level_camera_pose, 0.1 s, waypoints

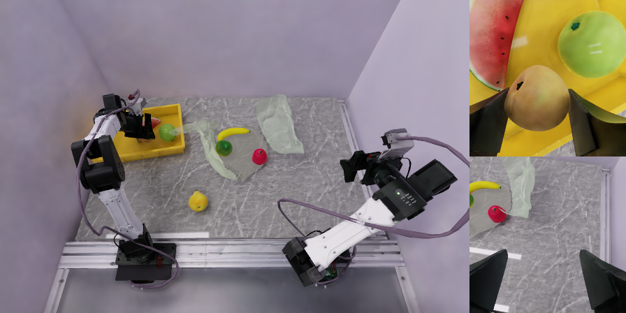R 355 608 366, -16 31 94, 98 -2 18, 84. L -367 875 643, 30 78 54, 95 -20 -24, 64. Camera 952, 1 85 52, 100 -1 0
R589652341484531594598498518084 L408719411530578554595480476064

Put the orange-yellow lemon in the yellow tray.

R588652341485531594599499517085 L411725410536578551593474474057
